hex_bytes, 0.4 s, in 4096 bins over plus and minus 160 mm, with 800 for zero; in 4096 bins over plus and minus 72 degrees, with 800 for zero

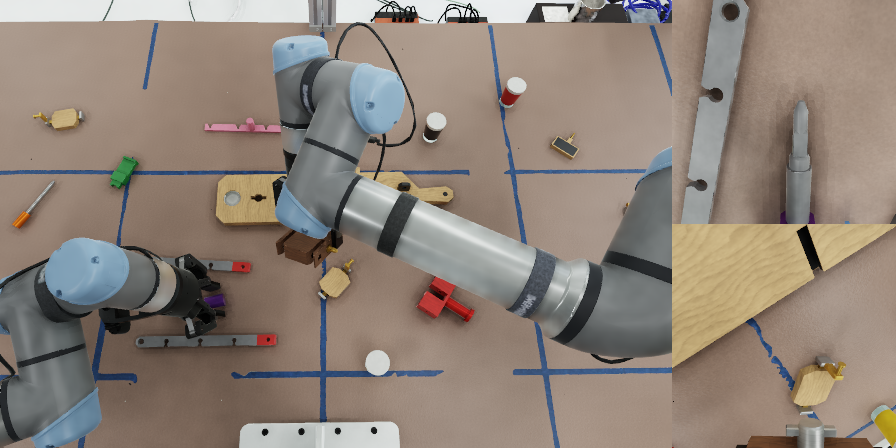R -22 713 242, 6 81 -59, 85 -35 -39, 78. L -207 795 149, 26 96 7, -25 0 97, 46. Camera 813, 1 94 35, 100 -2 0

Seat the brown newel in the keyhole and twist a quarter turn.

7FB7FE7FE80080080091176C7FF6C17E17E382D79E
